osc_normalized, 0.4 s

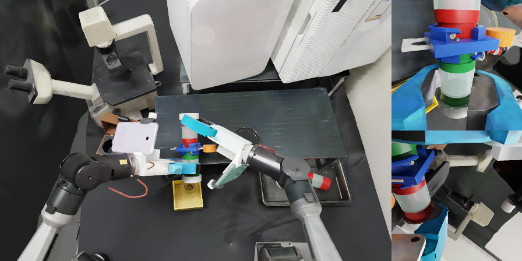R 370 -45 264, 56 80 -23, -36 48 80, 54. L 255 -37 206, 25 -70 -67, -29 -71 64, 33. Camera 57 -44 910, 40 -2 -92, -5 -100 0

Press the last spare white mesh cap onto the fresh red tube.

[0.004, -0.003, 0.001, -0.004, -0.002, -0.005, 0.79, -0.008, -0.003, -0.002, 0.000, 0.000, 0.000, 1.00]
